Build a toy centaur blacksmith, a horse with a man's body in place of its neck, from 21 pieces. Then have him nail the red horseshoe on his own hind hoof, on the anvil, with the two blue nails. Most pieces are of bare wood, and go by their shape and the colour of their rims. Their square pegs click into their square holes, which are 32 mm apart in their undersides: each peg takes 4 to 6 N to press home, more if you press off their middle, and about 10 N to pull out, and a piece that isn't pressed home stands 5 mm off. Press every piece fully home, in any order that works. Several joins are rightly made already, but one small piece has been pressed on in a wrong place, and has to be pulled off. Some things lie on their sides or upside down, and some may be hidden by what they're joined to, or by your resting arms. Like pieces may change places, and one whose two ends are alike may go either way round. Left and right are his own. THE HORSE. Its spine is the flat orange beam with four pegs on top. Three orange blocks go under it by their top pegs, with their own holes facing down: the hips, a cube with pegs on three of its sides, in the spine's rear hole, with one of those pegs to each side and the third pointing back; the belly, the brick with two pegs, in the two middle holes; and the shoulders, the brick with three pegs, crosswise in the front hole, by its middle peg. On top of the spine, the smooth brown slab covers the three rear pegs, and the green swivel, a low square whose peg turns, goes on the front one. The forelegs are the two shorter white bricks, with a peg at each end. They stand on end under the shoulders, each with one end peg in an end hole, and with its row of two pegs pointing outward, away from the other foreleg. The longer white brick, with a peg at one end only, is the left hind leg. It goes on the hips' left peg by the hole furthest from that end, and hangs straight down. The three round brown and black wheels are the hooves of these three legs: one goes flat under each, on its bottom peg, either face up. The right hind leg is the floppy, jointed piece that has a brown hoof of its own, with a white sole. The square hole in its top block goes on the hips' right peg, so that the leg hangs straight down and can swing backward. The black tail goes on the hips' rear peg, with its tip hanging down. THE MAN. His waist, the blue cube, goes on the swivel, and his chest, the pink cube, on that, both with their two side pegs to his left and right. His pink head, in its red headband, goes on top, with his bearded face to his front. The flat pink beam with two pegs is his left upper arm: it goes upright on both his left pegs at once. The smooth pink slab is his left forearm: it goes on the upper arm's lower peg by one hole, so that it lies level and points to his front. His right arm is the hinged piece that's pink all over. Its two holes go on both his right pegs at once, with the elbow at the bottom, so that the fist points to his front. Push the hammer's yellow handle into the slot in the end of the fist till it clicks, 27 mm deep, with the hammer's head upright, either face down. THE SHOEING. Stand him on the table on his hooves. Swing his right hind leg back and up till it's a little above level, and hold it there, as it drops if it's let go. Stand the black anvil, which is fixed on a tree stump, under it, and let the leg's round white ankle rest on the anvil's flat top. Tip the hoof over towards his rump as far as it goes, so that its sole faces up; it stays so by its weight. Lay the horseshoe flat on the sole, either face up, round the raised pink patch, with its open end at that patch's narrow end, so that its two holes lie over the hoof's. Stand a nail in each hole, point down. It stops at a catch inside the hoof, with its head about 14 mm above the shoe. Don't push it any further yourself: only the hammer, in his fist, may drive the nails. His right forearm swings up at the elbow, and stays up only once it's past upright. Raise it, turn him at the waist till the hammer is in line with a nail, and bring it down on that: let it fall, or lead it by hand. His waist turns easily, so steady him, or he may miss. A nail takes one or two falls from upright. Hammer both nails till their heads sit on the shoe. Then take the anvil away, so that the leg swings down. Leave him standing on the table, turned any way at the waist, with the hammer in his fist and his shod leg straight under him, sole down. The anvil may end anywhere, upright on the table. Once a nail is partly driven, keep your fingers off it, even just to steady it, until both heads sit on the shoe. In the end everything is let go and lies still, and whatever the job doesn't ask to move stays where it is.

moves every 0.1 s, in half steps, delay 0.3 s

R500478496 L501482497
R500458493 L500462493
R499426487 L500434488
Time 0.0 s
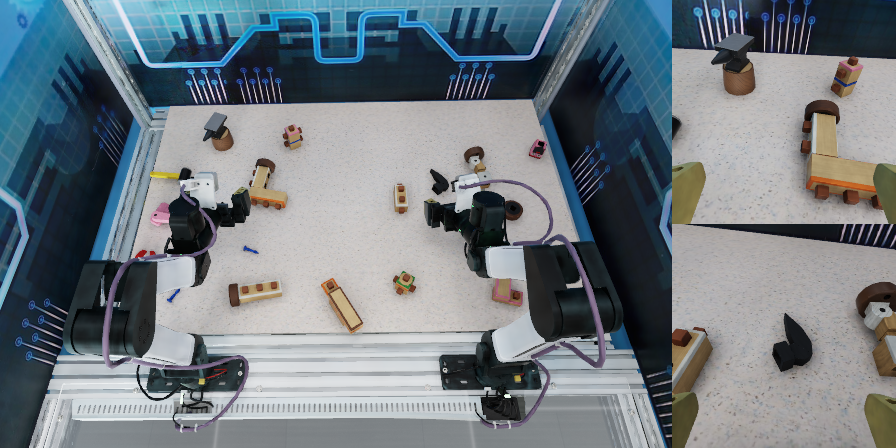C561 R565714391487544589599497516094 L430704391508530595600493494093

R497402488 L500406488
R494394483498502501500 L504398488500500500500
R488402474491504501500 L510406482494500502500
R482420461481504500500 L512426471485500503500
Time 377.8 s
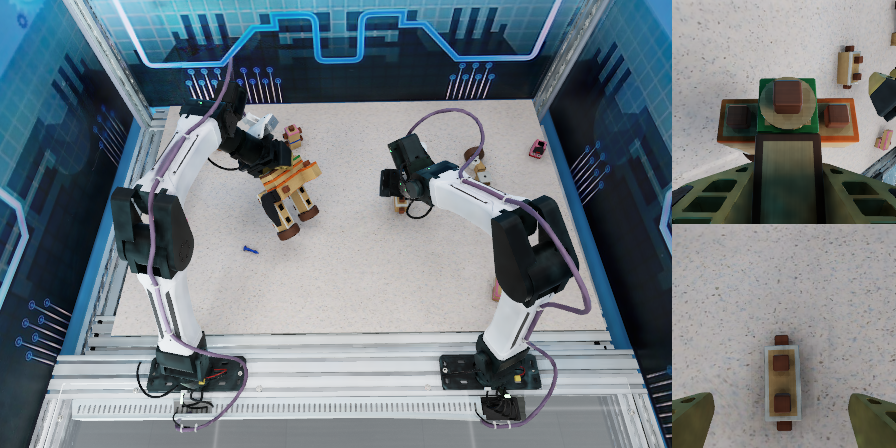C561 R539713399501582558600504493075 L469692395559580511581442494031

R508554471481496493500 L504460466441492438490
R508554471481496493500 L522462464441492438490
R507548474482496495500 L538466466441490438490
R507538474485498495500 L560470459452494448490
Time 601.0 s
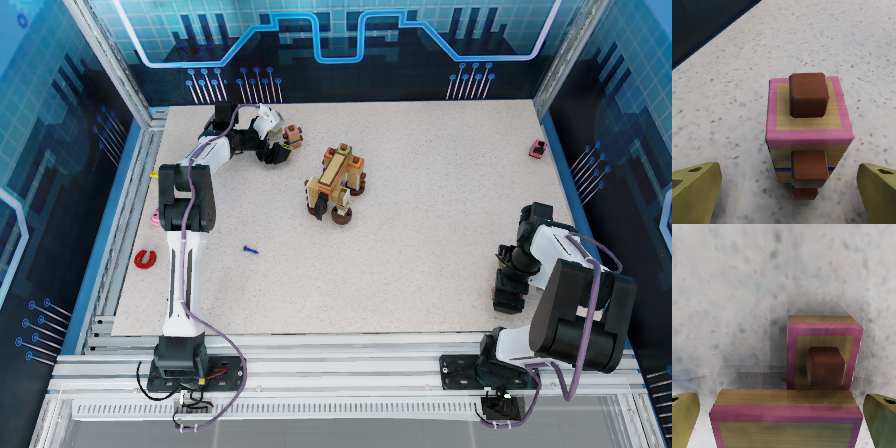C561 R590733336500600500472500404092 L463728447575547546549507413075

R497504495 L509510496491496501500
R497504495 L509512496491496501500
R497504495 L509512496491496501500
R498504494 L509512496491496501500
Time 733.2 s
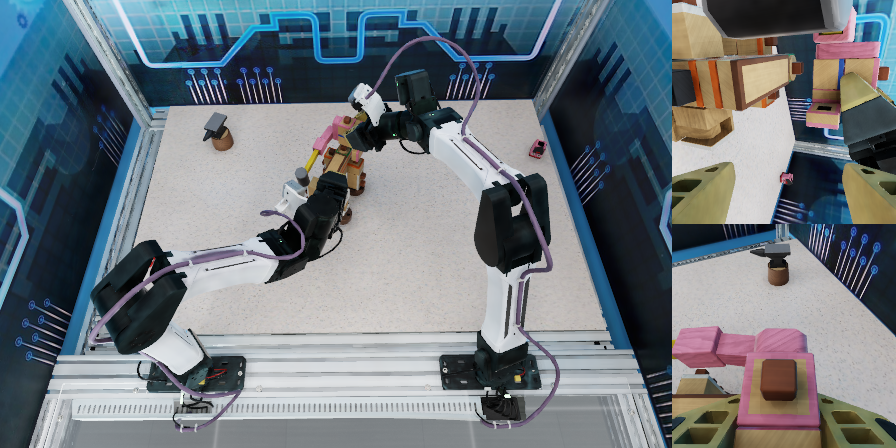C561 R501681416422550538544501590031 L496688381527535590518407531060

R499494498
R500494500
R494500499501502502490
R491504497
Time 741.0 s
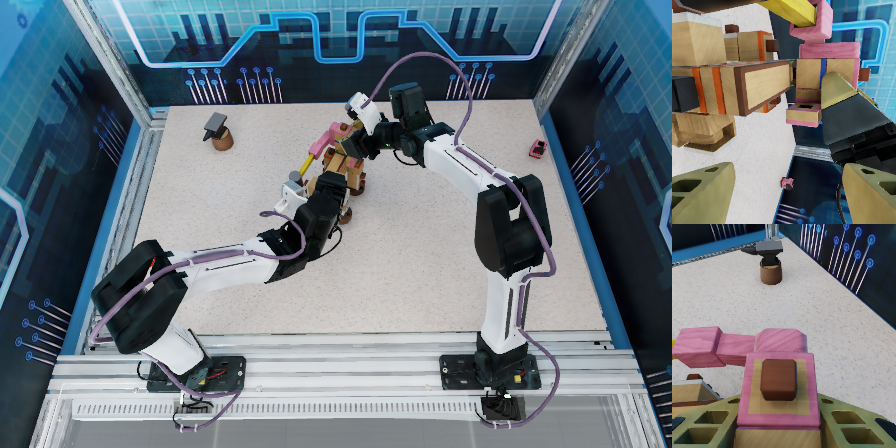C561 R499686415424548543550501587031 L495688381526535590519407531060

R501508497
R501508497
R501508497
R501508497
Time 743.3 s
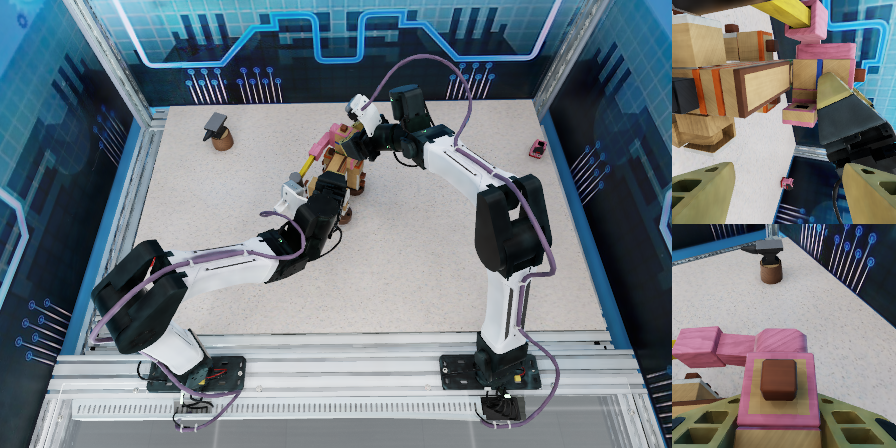C561 R499687415424548543550501587031 L495688381526535590519407531060

R531586489474508481490
R534590490473510480490
R534594490472510478490
R537596491472510478490
R537596491472510478490
R537596491472510478490
R537596491472510478490
R537596491472510478490
R537596491472510478490
R536596489472510478490
R533594488472510478490
R533594488470510479490
R533594488470510479490
R533594488472510478490
R530582491474508481490
R525570491478506484490
R522558493481506486490
R517548494485504488490
R512536497487504491490
R509524499491502494490
R504514500495502496490
R501502502499502498490
R501504502
R503504501
R503504501
R503504501
R503504501
R503504501
R503504501
R503504501
R503504501
R503504501
R501504502
hold
R501502502499500498528 L501500502500500500516
R501502502499500498528 L501500502500500500516
R499498503500500500519 L503500501500500500508
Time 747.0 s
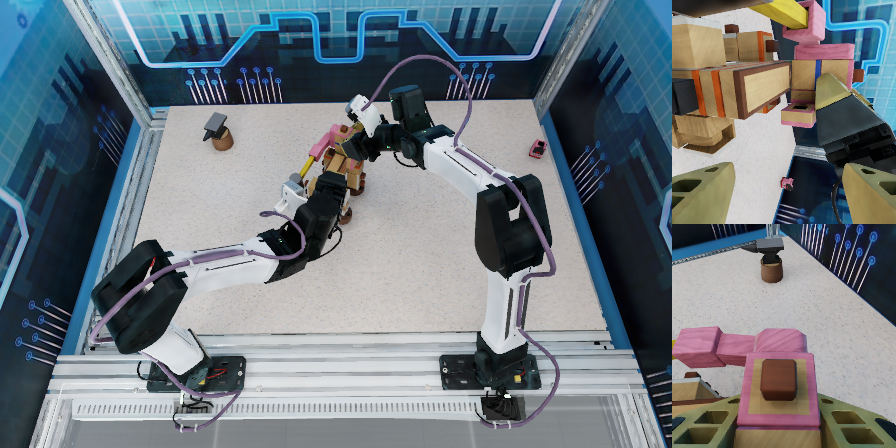C561 R499687415424548543549501587031 L495688381525535590519407531060

R497496502
R495496503
R495496503
R495496503
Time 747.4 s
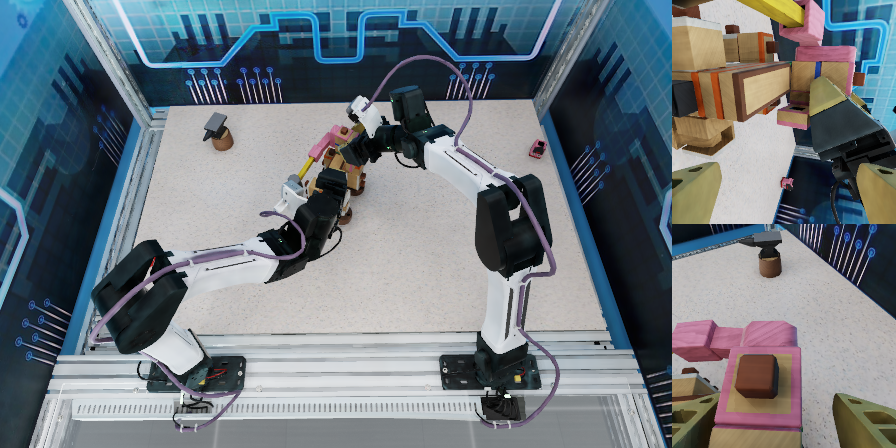C561 R500689415425550543550502586057 L495688381525535590519407531075

R495496503
R512476492 L497490473
R530456483 L493480448
R553438475 L480478435499504506500
R570420469506502501500 L474480429497510509500
R570408469511500502500 L468492440493510514500
R571424474515506505500 L469512451490514521500
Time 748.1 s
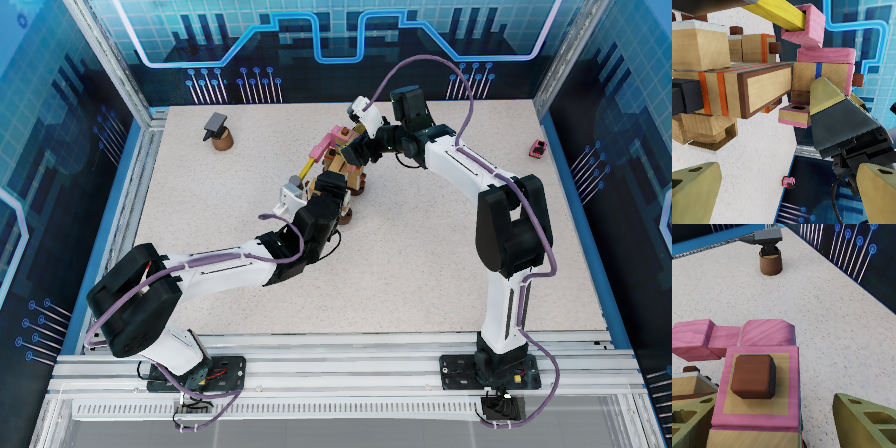C561 R502689414425552542551504586057 L495687378526535590519407531075

R570444484518510505500 L472524461487520527500
R577466491516516506500 L474534467486526530500
R578472507518522505500 L477534467486530533500
R577466517525526505500 L473534470486530533500
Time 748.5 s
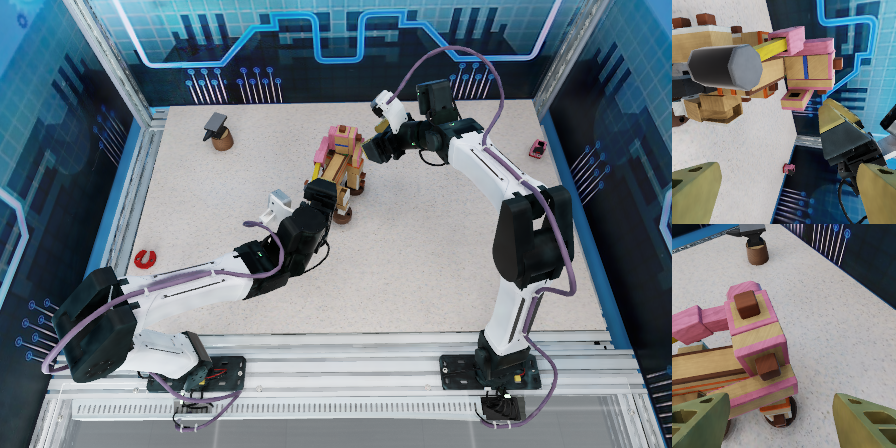C561 R515684411430555545557506582057 L490682370528537589523408531075

R577460527529528505500 L476534470486532530500
R577456531532530506500 L475534468486534530500
R580454536532532506500 L474536467484534531500
R579456537534534504500 L477532465486534530500
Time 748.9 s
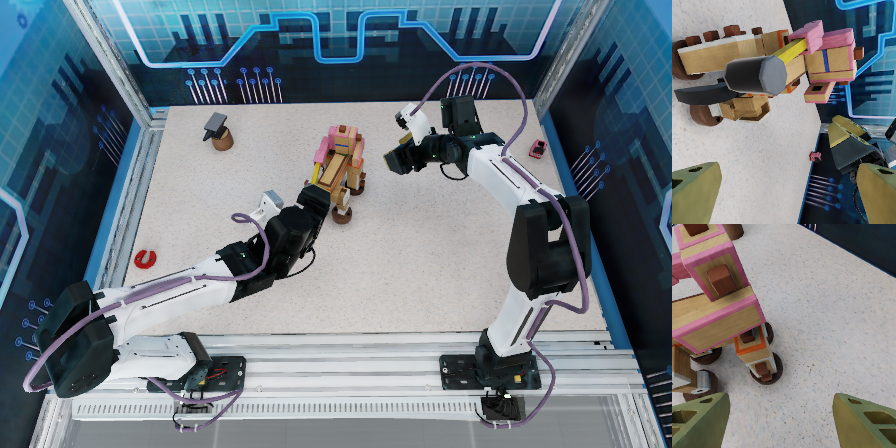C561 R529691408437560550567510574057 L486685366532545583537413533075

R581456538534534504500 L477532465485536529500
R581456538533534503500 L477532465485536529500
R582452540534534502500 L476532466485534529500
R584452539534534502500 L479530464485536529500
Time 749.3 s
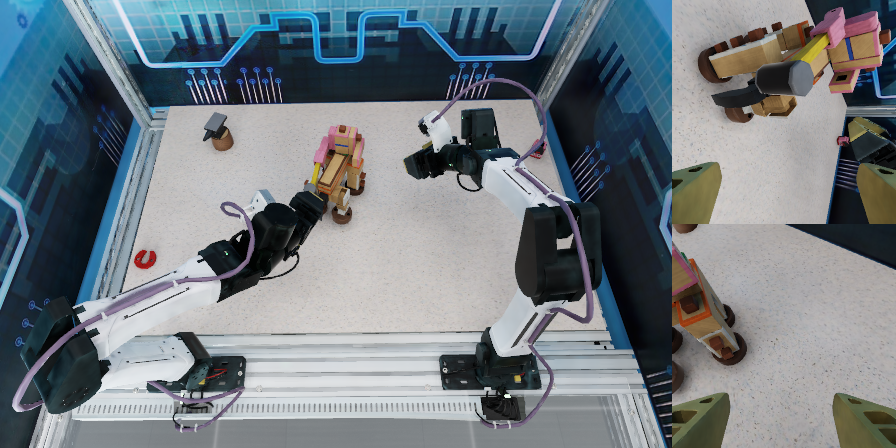C561 R543697410447560559578509561057 L481688363535554576551421533075

R584454539533534500500 L479524464485536529500
R585452540533534500500 L477518465486536526500
R587454539534534497500 L480510465489536524500
R587460539532534498500 L482502469490536521500
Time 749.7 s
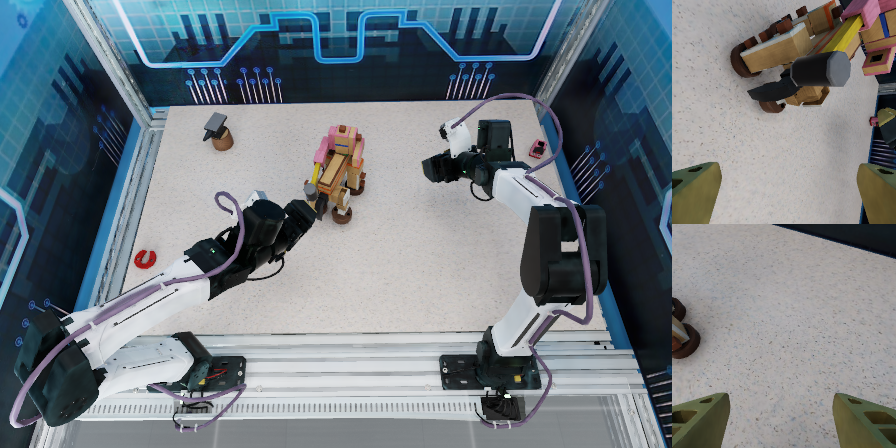C561 R557703411459561568588508547057 L476692360536564568565431531075

R589466538531534497500 L483496470491536520500
R590470540529536498500 L484496472491534520500
R590478540528536496500 L483496470490534521500
R590488537524536497500 L482498469489534519500
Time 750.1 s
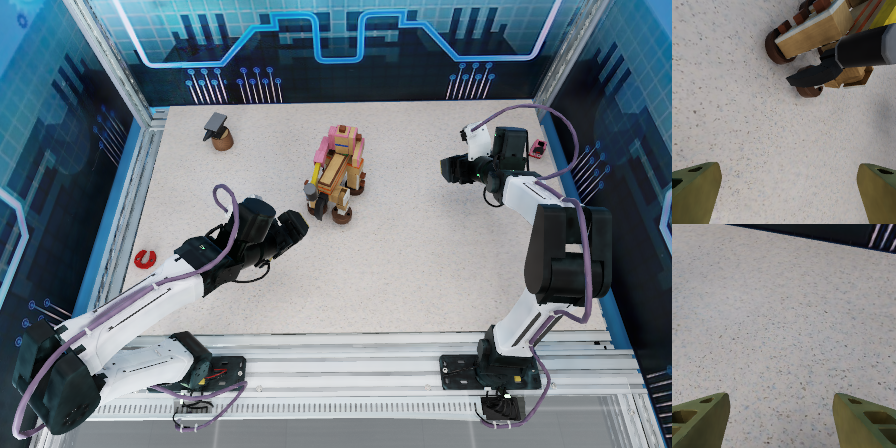C561 R570705413472560575595506531057 L471697356534574558578443527075

R592492536524536497500 L479498471489534519500
R595490537524536497500 L478502469489536519500
R595488537525536494500 L479504468489536519500
R595488537525536494500 L479504468487536520500
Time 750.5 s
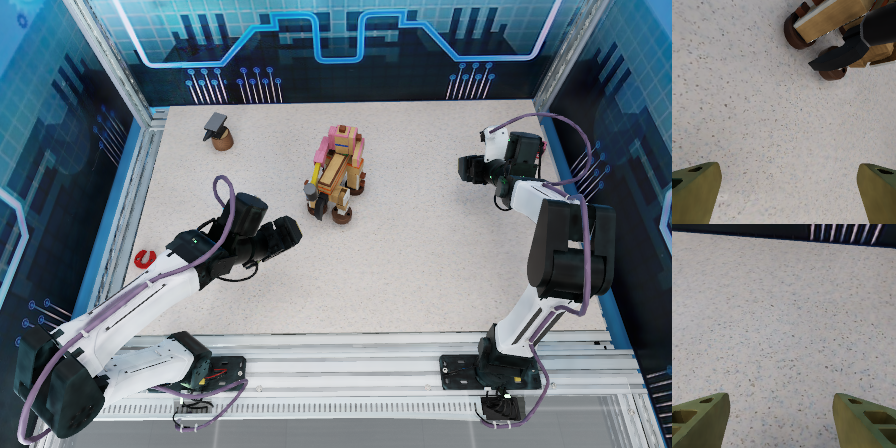C561 R584709415486559580599504514057 L467699353532581549586454520075

R596484536525536494500 L481504470487536520500
R598482537525536494500 L481506470487534520500
R599478539526536493500 L478510469485534521500
R602472544528536492500 L477510467484534522500
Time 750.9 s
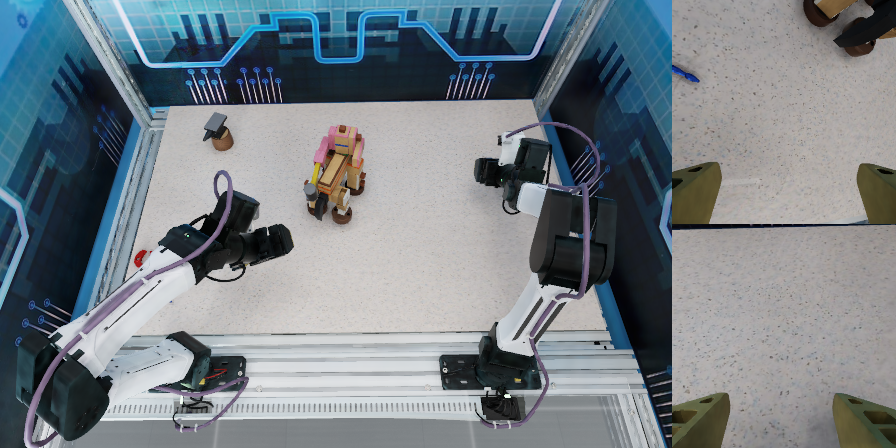C561 R597716416501560580600503496057 L462701350528587541593465511075

R602462548531536489500 L476508470484532520500
R604458555533536488500 L476508470484532520500
R602460556530536488500 L475508468484532520500
R595460556530532488500 L479506471483530518500
